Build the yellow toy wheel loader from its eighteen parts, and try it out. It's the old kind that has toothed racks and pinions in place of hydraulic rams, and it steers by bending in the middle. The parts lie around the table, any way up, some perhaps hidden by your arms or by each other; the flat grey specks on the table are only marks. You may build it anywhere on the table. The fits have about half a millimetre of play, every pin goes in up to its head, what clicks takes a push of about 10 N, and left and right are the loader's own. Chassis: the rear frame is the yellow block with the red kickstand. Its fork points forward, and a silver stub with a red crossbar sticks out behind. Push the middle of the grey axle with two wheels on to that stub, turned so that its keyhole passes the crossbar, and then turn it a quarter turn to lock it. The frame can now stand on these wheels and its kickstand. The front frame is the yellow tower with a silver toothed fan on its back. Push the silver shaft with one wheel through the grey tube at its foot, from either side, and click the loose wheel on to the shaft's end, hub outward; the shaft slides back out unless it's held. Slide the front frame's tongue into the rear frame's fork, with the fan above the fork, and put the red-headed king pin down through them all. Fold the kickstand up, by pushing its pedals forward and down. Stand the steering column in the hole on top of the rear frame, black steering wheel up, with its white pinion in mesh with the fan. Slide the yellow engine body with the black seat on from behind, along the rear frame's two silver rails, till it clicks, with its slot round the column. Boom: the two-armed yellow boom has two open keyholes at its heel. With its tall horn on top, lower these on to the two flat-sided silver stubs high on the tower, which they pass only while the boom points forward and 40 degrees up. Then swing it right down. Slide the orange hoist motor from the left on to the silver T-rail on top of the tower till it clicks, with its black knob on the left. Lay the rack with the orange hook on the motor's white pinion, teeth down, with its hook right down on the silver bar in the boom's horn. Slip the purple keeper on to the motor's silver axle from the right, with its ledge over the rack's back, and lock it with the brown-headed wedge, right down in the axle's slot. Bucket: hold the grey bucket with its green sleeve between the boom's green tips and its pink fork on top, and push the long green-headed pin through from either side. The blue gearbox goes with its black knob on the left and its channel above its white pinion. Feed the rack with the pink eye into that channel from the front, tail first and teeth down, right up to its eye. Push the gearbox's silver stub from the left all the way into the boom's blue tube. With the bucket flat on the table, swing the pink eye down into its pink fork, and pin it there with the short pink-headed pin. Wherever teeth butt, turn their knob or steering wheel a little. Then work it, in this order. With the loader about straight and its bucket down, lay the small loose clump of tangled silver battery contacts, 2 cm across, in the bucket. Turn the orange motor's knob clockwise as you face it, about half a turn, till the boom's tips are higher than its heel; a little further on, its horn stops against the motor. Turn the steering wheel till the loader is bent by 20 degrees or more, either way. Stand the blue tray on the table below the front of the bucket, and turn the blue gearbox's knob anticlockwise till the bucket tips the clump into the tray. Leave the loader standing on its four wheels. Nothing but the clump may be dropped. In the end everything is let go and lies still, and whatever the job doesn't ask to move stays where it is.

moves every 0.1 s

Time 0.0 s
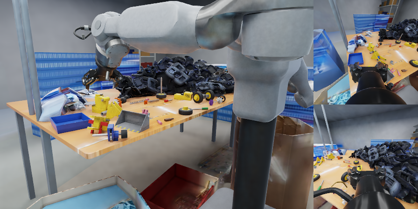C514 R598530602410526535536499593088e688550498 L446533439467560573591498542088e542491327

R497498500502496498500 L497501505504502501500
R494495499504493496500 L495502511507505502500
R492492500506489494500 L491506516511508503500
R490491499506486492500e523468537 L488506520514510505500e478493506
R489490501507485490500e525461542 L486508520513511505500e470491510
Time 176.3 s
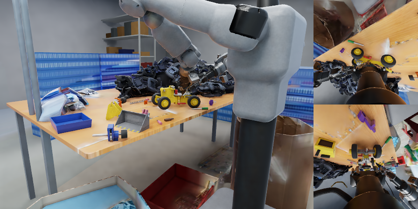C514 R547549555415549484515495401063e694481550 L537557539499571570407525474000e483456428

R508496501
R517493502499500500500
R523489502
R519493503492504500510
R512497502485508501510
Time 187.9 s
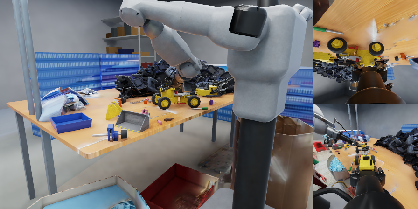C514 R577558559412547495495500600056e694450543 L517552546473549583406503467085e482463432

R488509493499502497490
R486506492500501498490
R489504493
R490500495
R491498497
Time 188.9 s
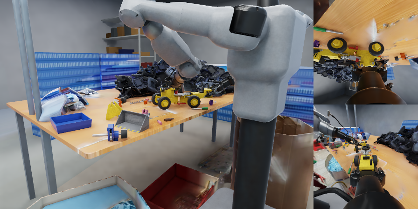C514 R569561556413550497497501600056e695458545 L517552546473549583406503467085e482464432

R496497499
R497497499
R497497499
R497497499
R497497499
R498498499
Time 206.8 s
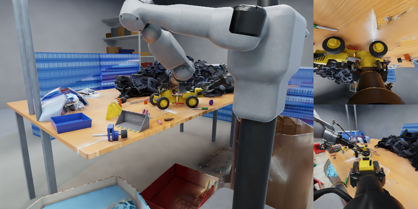C514 R557558557411545495495502600071e695470548 L514556552476551583405505469077e482467433

R509495499
R508494498
R511490498
R512487500
R510485499
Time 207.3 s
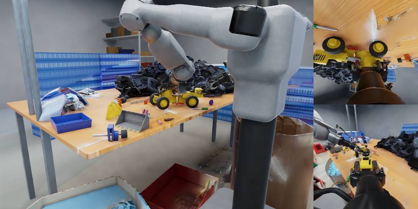C514 R562553557411545495495502600071e695461546 L514556552476551583405505469077e482467433

R505489499
R501495498
R499498498
R499498499
R499498499
R499498499
R499498499
R499498499
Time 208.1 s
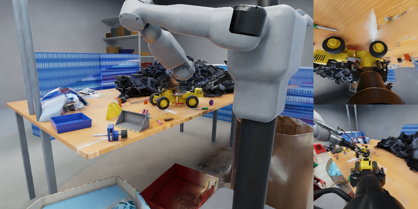C514 R563552557411545495495502600071e695457545 L514556552476551583405505469077e482467433

hold
hold
L500500499500504500490
L501500497500507500490
L497500495500507500490
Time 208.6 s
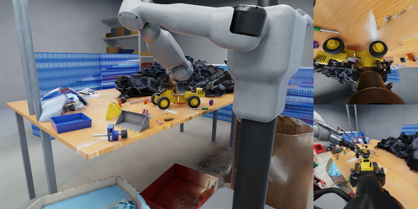C514 R563552557411545494495502600071e695457545 L516556552482551584403506476077e481466430

L496501495499507501490
L497501495499508501490
L496500496500508501490
L494500497500504501490
L494501498
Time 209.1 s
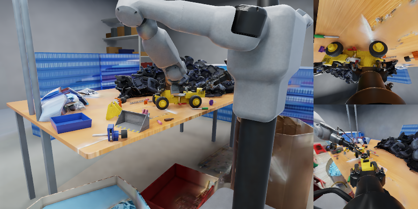C514 R563551557411545495495502600072e695457545 L516556550492551586401505488077e481464424

L496501499
L496501499
L496500499
L496500499
L496501499
L496501499
L496502500500499500514
L495503500500499500511
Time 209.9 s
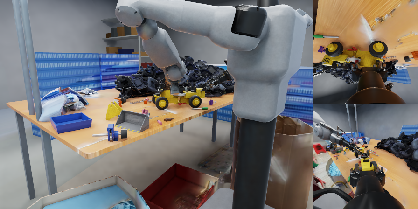C514 R563551557411545495495502600072e695457545 L516556550492551586401505488081e481464424

L496503500500499500510
L497503499
L498503499
L498503499
L498503499
L497503499
L497502499
L498502499
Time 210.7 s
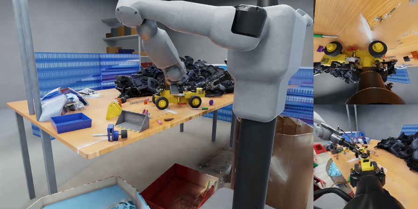C514 R563551557411545495495502600072e695457545 L515556551491550586401505487087e480464424

L499502499
L499502499
L499502498
L498502498
L499502499
L499502499
L499502498
L499502498
L499502499
L499502499
L499502498
L499502498
L498502499
L499502499
L499502498
L499502498
L499502499
L499500495
L499498491
L500494484
L501491480
L502488476
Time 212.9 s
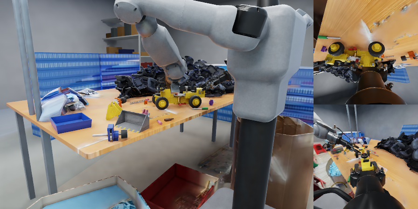C514 R563551557411545495495502600072e695457545 L516553545491550586401505487087e480462418

L503486473
L498487468495500503500
L494489464491500505500
L495491479495500503500
L488497481494500504500
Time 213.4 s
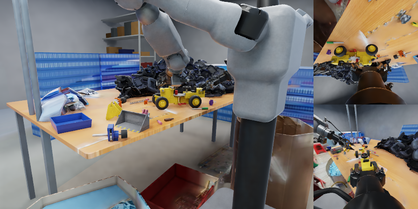C514 R563551557411545495495502600072e695457545 L514548532489557581401499487087e482455405

L480503474490499506500
L479501476492499505500
L478502477492499505460
L474504474491499506460
L473503473491499506460
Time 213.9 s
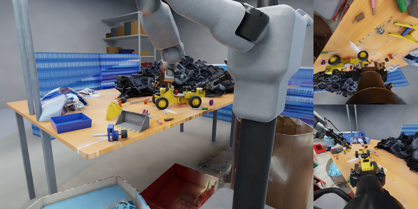C514 R563551557411545495495502600072e695457545 L503549520482568571402486488052e485449396

L483502482494499503471
L482503483494499503483
L476505477492500505493
L470505474491499506500
L480503484495499503500
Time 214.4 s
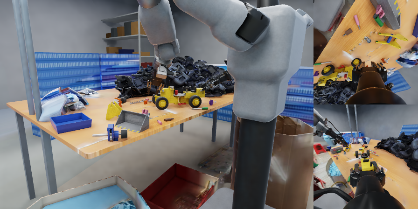C514 R563551557411545495495502600072e695457545 L493551510476575562403477490030e488446389

L480503484495499503500
L475506477492499505500
L470505474491498506500
L481503484494499503500
L481504484494499503500
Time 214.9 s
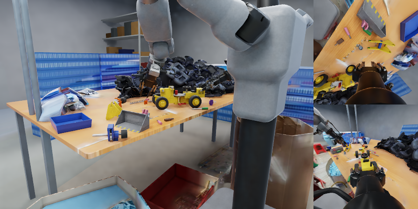C514 R563551557411545495495502600072e695457545 L483553501470579553405469493030e490444386

L475506478492499505500
L470507474490499506500
L481504484494499504500e507483507
L480506485494499504500e507479514
L475509478490499506500
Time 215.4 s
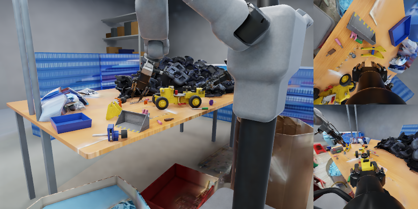C514 R563551557411545495495502600072e695457545 L472557492463583542408461497030e493438389

L471510477490499506500
L477511486491499505500
L481513491492499504500e502484534
L486514494494499503500e503484536
L487511493495499503500
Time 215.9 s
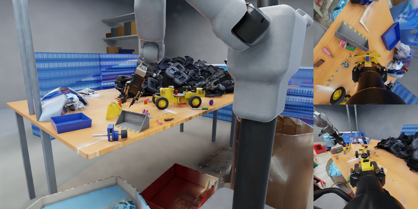C514 R563551557411545495495502600072e695457545 L463561488456584532411454501030e494432400

L492508494496499502500
L495507497
L496508499e502496514
L495507501e502495515
L495508498
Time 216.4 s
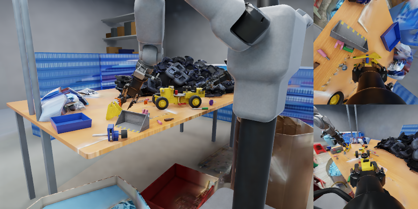C514 R563551557411545495495502600072e695457545 L460565488455584529412452503030e494431407

L495508498
L496508498
L496505499
L498502498
L498501498
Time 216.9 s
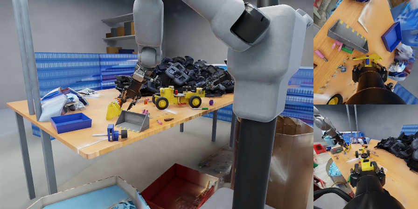C514 R563551557411545495495502600072e695457545 L459567488455584529412452502030e493432409

L499501499
hold
L499501498
L499501498
L499501498
L499500498
L499501498
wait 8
L498505502
L496509503
L496509504
L498504504
L499503504
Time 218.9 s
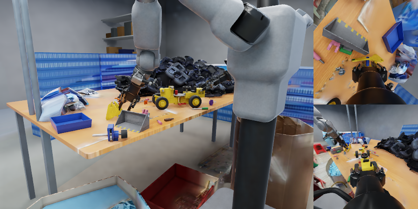C514 R563551557411545495495502600072e695457545 L458571488455585528412452502030e491435411

L498504504
L497505504
L497506504
L498505505
L499502504501501500470
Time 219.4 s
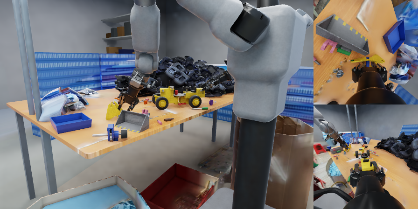C514 R563551557411545495495502600072e695457545 L456573489455584529412452502024e490436413

L500500503501501500470
L501500501500500500481
L501500500500500500483
L501500500500500500483
L502500501500500499483
hold
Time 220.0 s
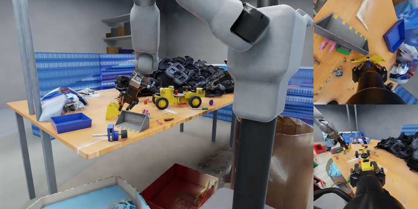C514 R563551557411545495495502600072e695457545 L456573489455584529412452502018e490436413

hold
hold
hold
L501495500
L501490500
L500481501502499497490
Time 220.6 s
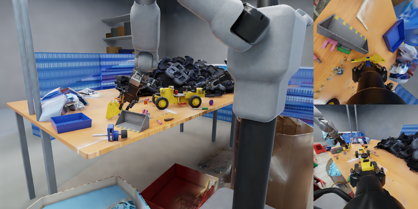C514 R563551557411545495495502600072e695457545 L456572489456585529412453502018e491436412

L501476502503497493490
L501476505505494489490
L501478508507493486490
L503478511508493485490
L504478513508493485490e506494487
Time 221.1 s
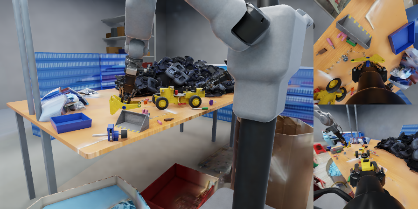C514 R563551557411545495495502600072e695457545 L461561492476591534403479489018e494432400

L506478515508493485490e506494492
L505479513508492486490
L506480513508492485490
L509479515508493485490e502497497
L508478517507493485490e503495502
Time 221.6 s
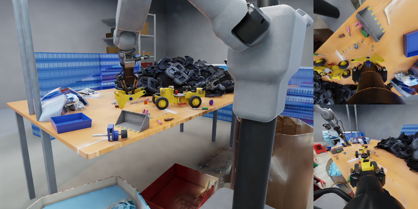C514 R563551557411545495495502600072e695457545 L468551500499589545404511475018e495432396

L508480515506493485490
L509481515507493485490
L511481516508493484490
L512481516507493484490e501496505
L511481516507493484490e503493509
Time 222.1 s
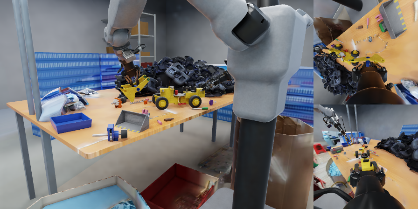C514 R563551557411545495495502600072e695457545 L476541508519580557416543467018e494433396

L510482515506493485490
L510483514506493485490
L513483515507493484490
L513483515507493484490e499500505
R497496500499499501500 L513483515507493484490e500498507
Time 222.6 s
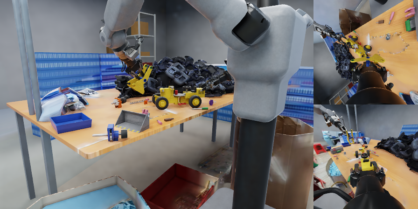C514 R563551557411545494494502600072e695458545 L483530517533564570438570465018e493433397

R494491500497497502500 L512485514506493484490
R489484501495494503500 L513486514506493484490
R486479504494493505500 L514486514506494484490
R482476506492492506500 L516484514507494484490
R480476506491491506500 L516485514507494483490e497504503
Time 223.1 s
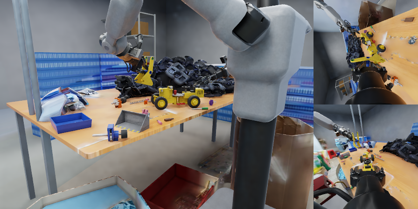C514 R557542555410537476480514597072e696467547 L489521524540543581466589469018e492436397

R476473508491490507500 L516486513507494483490e497503505
R475472508490490507500 L514489512506494484490
R483481510494495505500 L510495506503496491490
R482482509495495505500 L510494507503497491490
R478478504492491506500 L511488511505495487490
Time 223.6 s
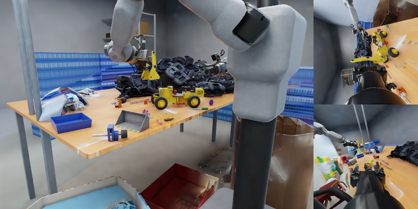C514 R546532555413523456462526589072e691490551 L494514530539525588491597476018e490438399

R481481506494495506500 L510493508504496490490
R480482509494495505500 L511494506504497490490
R476479504491491505500 L511488510506495486490
R480482506493494505500 L510493507504496489490
R480485507493494505500e467532506 L511494507504497489490
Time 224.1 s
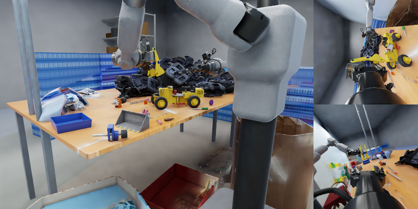C514 R536522555419509443448533579072e677510556 L498510534536510593513598484018e488442399

R475482503490491506500e453537508 L511489510506495486490
R480486504493495505500 L510494506503497491490e495512497
R481488506493494504500 L511494506504497490490e494514496
R475486501490490505500 L509487510507494485490
R469485497488489507500 L515489511507494482490
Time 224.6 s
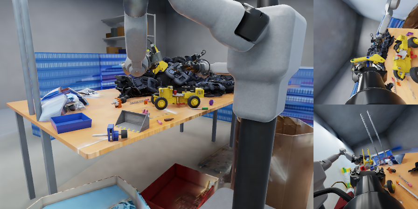C514 R525514554430490429432538562072e656523559 L501504538526493596537593497018e485448399

R471488498489490507500 L516489511506494483490
R474492491492493504500 L513495507503497490490
R479495487495496502500 L510500502e497507499
R488496490498498501500 L503500501e498506497
R490497491e496496503
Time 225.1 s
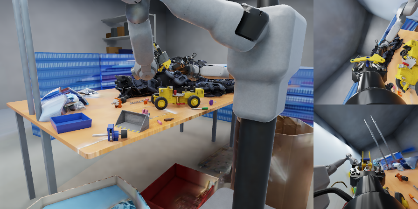C514 R515511549438479424424540551072e640527559 L504502540521486597548588503018e483452401

R490497491e499494504 L502500500
R492498489
R494498492 L502501500
R495497493 L502501500
R495498493 L502501500
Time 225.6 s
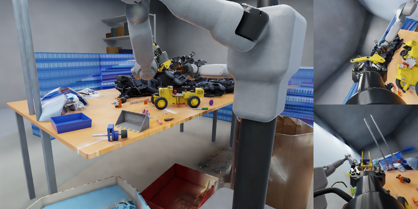C514 R511509545438479424424540552072e639526560 L504502540521486597548588503018e483452401

R495498493
R495498494
R495498494
R496499495e500495503 Le499505496
R498499497e501495503 Le499505496
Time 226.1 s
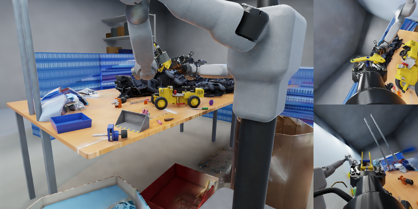C514 R509509542438478424424540551072e638526560 L504502541521486597548588502018e483453400

hold
hold
hold
R495499497
R492497494
R492497491
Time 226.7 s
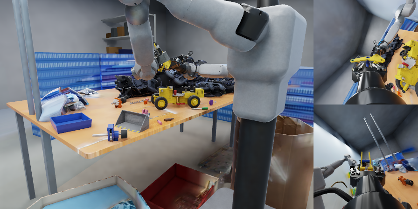C514 R508508541438479425424540552072e637526561 L504502540521486597548588502018e483454400

R495498494
R496499495
R495499495
R495498493
R495498493
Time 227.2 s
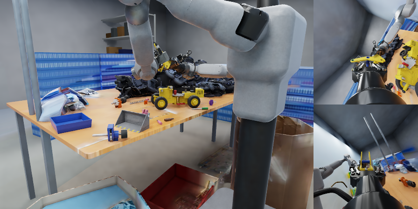C514 R505507539438479425424540552072e636526560 L504502540521486597548588502018e483454400

R495498493
R497499495
R499499497499500500460
R500500499499500500460
R500501499500500500460e501496502
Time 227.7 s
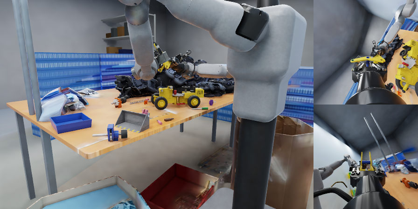C514 R504507537438478425424540551055e635526560 L504502541521486597548588502018e483454400

R500501500500500500460e501496503
R499501500500500500460
R499501500500500500460
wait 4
L500501500500500500517
L499502501500500500517
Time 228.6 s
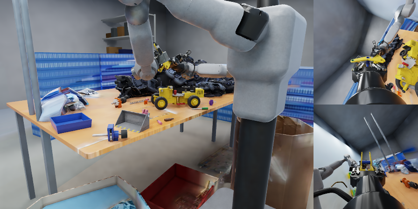C514 R504507537438478425424540551055e636526561 L504502540521486597548588502024e483454400

L499502501500500500515
L498502501500500501505
hold
hold
hold
L498502494
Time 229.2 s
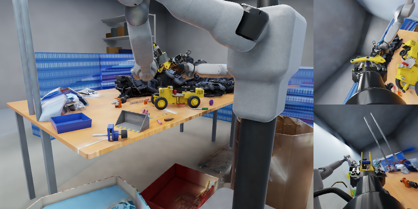C514 R504507537438479425424540551055e636526561 L504502540522486597547588502033e483454400

L497502489
L496503487
L497502492
L498502494
L498501493
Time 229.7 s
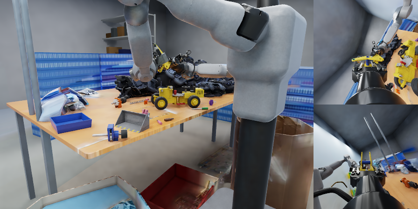C514 R504507537438478425424540551055e636526561 L503503536522486597547588503033e483455396

L498502492e501506487
L498502492e501507487
L498501492
L499501495
L499501497
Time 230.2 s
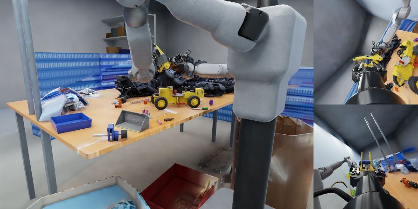C514 R504507537438478425424540551055e636526561 L502503533521486597547588503033e484457391

hold
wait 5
L499501495
L498502491
L494506485495500500500
L492509481491501501500
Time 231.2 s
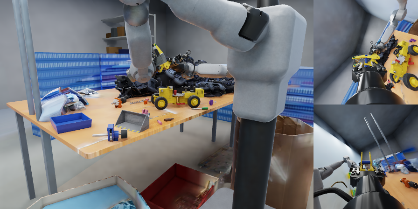C514 R504507537438478425424540551055e636525561 L501506529522491597547588497033e485456387

L486513493487500502500
L483519507483500503500e505485501
R504500497504498498490 L483520517483501504500e501484515
R507500494508497497490 L481519522485501503500
R512498491512495496490 L482520524485501503500
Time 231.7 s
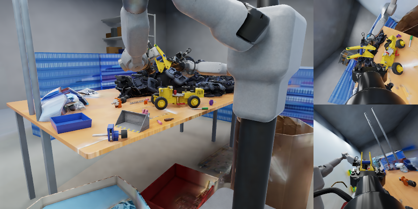C514 R506507536439486422424538552055e636522562 L494518533524521595544585471033e487448390

R514499488514493494490 L482521525485501504500
R510498492510495496490 L487512518491501503500e498495521
R509498492510495497490e502476511 L487513518491500503500e497499520
R512503490512494495490e502471512 L484521521487500502500
R510498492511495496490 L488515521490501502500
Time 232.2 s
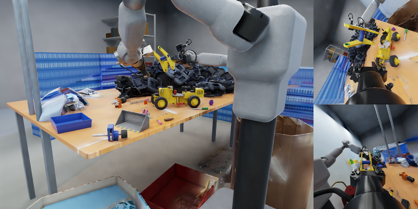C514 R511507532447508416422534553055e637511568 L488527543524542588539578452033e487443405

R510499492511495496490 L486515521490501503500
R513501491514494495490 L485522523486501503500
R510498493511495497490e501473508 L487515521489500503500e500501530
R511498492511495497490e501469508 L486514521489500503500e500504530
R513503492515495494490 L485520523485501502500
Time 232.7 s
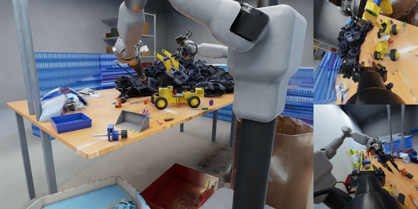C514 R516508528455530416420529553055e637499571 L482538552523562575535566434033e488442421

R510498494511496497490 L490512520490501502500
R510498493511495497490 L488510519491500502500
R514504494515494495490e500466504 L487517518486500502500
R516497492518494496490e501458504 L488515523486501503500
R517499494519494496490 L488513521488500503500
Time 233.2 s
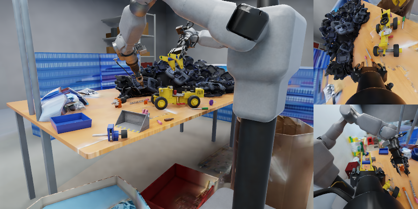C514 R522507525465554423418522552055e637484573 L477546560522579558532550420033e492444440

R517500494519494496490 L491507513494500502500
R516499494518495496490 L496501508e498509504
R516498495518495497490e502462498 L498499503e495507496
R515499497519495498490e503459496 L500500502
R515499501520496499490
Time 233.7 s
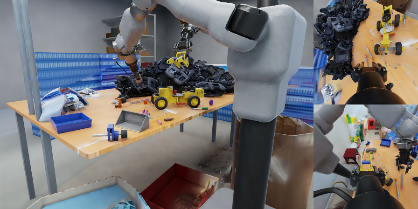C514 R530507524474578443414509551055e638468572 L476547562521581555531548418033e492448444

R515500501520496500490
R515500503519497501490
R515499506519498503490e517470492
R512499511517501506490e527474491
R510499514517503509490
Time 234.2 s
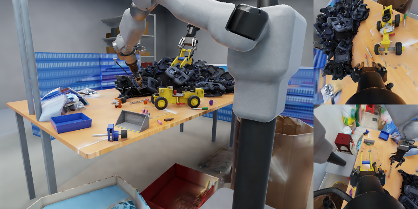C514 R535506528469591472414486550055e646457569 L476547562521581555531548418033e492448444

R504503518512506512490 Le496504496
R499504517508507514490 Le496505496
R493506517503509515490e534513495
R489508514499509515490e531514495
R486511514496510513490
